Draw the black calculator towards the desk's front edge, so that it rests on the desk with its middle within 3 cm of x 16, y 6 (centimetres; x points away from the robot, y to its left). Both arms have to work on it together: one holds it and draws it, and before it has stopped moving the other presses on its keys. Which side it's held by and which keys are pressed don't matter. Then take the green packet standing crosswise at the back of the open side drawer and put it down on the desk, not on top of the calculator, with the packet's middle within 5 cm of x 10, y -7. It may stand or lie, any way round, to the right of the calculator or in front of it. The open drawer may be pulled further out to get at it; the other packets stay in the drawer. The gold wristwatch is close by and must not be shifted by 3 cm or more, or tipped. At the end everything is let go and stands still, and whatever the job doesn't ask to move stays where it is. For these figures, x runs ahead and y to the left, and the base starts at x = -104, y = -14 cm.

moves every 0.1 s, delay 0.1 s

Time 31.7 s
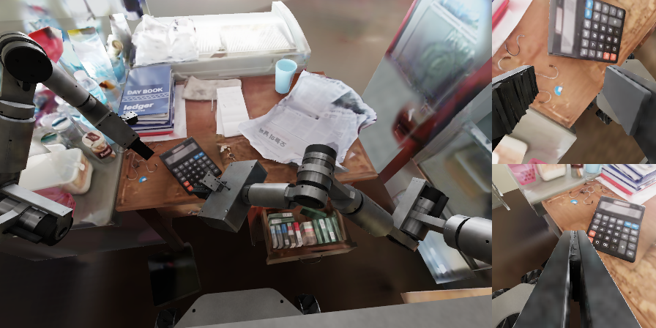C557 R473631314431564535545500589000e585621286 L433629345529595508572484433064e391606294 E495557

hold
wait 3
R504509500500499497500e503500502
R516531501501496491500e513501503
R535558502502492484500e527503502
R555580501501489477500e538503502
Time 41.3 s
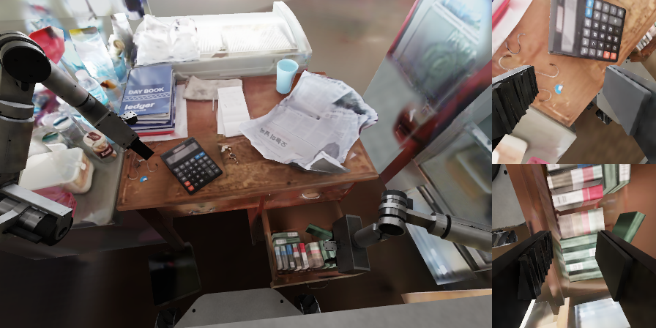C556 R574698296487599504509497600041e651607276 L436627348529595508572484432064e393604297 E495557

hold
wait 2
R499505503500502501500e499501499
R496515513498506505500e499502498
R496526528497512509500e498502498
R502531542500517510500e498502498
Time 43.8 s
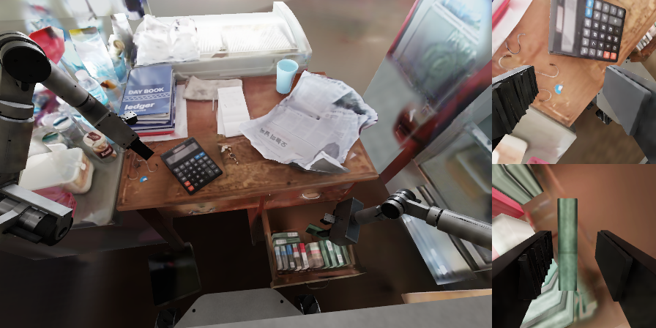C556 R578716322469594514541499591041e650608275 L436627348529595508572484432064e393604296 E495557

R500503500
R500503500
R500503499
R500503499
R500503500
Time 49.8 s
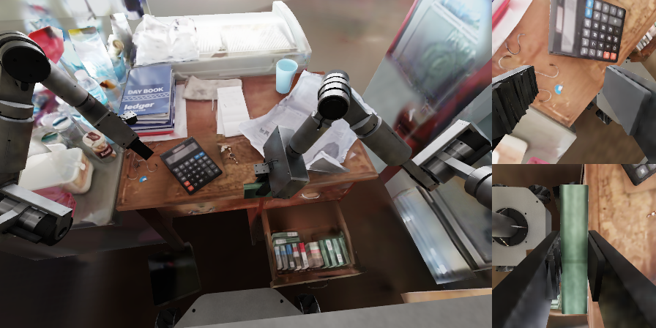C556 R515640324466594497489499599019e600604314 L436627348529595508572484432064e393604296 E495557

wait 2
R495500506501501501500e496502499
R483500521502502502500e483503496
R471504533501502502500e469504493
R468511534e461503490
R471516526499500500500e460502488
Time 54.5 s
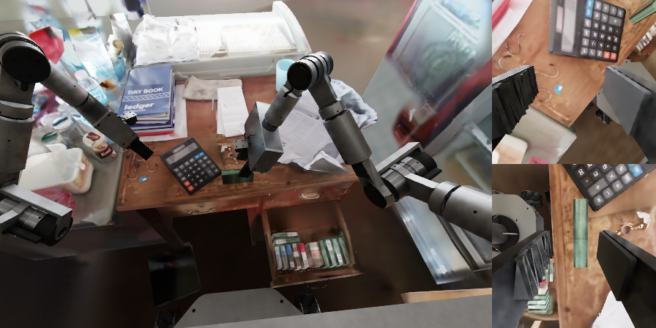C556 R504634338467594498490499600045e575604306 L436627348529595508572484432064e393604296 E495557

R519474490
R513482494
R506491498
R501498500
hold
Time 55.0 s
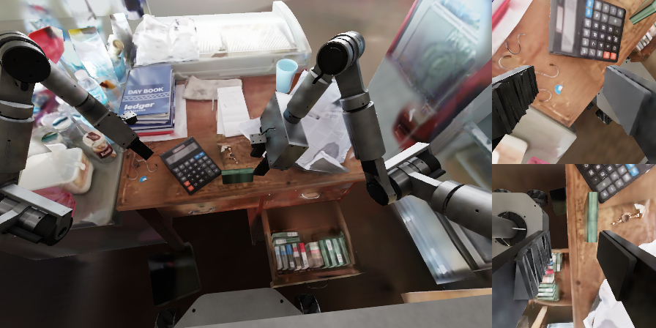C556 R512624334467594497490499599045e576604307 L436627348529595508572484432064e393604296 E495557

hold
hold
hold
hold
hold
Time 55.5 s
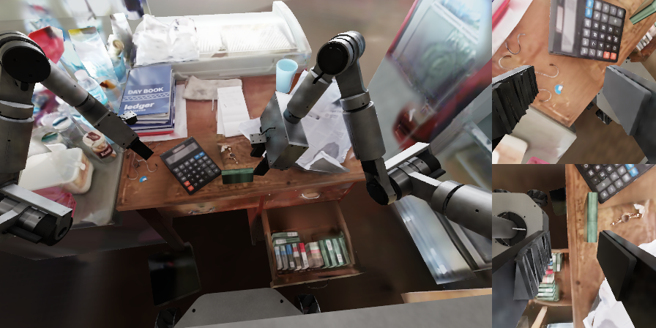C556 R512624334467594497490499599045e576604307 L436627348529595508572484432064e393604296 E495557

hold
hold
hold
hold
hold
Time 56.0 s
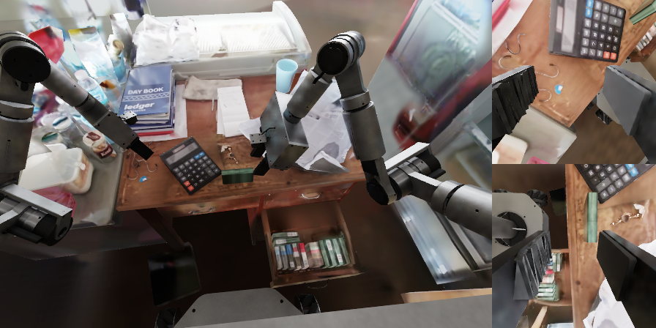C556 R512624334467594497490499599045e576604307 L436627348529595508572484432064e393604296 E495557

hold
hold
hold
hold
hold
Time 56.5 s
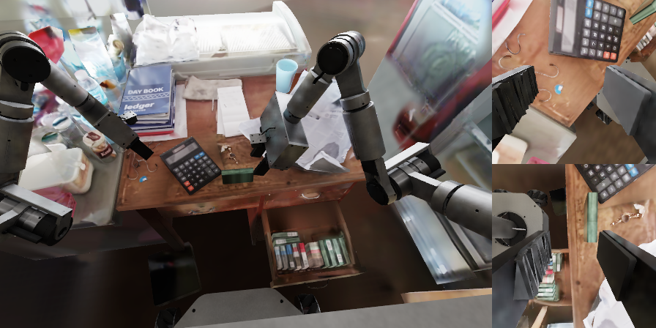C556 R512624334467594497490499599045e576604307 L436627348529595508572484432064e393604296 E495557

done
